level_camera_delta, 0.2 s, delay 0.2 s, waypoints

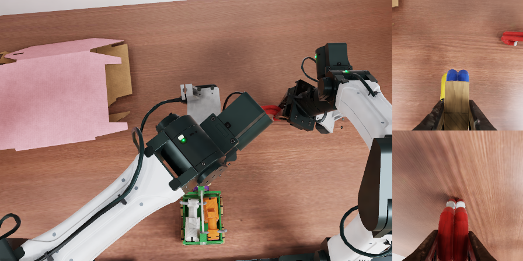R 196 831 335, -42 90 16, -28 4 -96, 23. L 4 639 214, -1 88 47, 100 -3 7, 16. Camera 909, -1 94 33, 100 1 0

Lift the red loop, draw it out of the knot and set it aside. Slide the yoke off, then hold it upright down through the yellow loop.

R495507491496501504488 L493502490508502506485
